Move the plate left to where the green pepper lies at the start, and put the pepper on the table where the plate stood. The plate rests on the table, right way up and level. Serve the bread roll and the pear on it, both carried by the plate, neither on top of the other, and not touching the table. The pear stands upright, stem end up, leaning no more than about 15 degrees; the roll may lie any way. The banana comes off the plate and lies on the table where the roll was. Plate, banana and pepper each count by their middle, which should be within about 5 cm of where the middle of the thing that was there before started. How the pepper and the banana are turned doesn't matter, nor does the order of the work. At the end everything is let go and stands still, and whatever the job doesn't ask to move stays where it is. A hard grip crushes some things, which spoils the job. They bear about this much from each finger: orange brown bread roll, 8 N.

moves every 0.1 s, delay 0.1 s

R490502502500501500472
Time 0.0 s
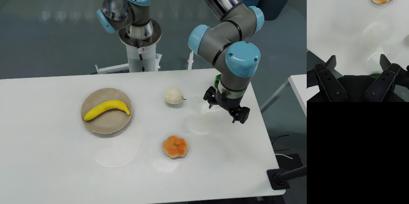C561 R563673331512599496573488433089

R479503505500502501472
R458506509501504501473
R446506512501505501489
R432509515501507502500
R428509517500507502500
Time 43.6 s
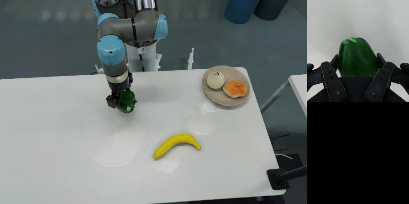C561 R465694356500600500453500412077

R453521488
R470525492
R489524497
R495519499
R500510500500500500514
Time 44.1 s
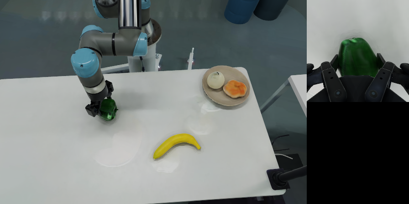C561 R452703353500600500453500412077

R500505500500500500512
R500502501500500500512
R500502501500500500507
hold
hold
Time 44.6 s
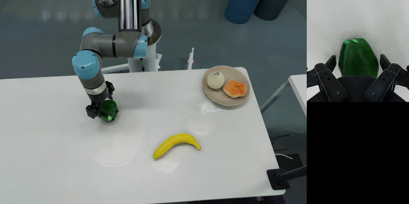C561 R452705353500600500453500412088

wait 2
R500491500
R500481500
R500461499
R500448499
R500441499
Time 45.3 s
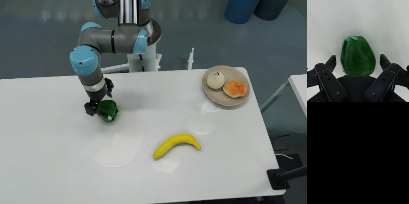C561 R451694353500600500453500412088

R500442499
R501455499
R501467499
R501484500
R500492499
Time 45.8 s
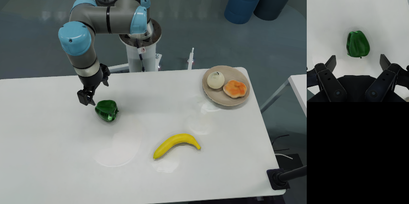C561 R452676353500600500453500412088

R500498499
R500498499
hold
hold
hold
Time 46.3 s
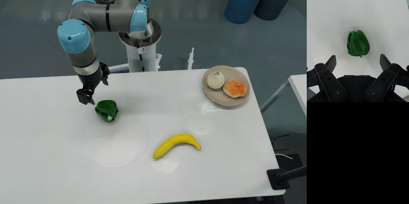C561 R452676353500600500453500412088

hold
hold
hold
hold
hold
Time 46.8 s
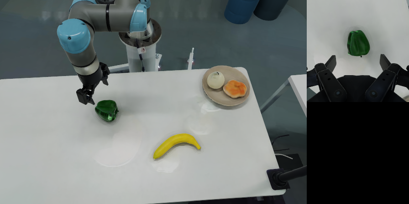C561 R452676353500600500453500412088

hold
hold
hold
hold
hold
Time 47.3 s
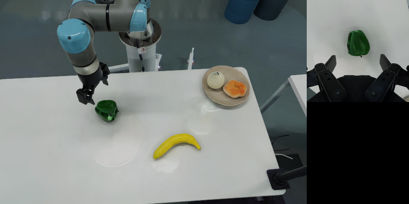C561 R452676353500600500453500412088

done
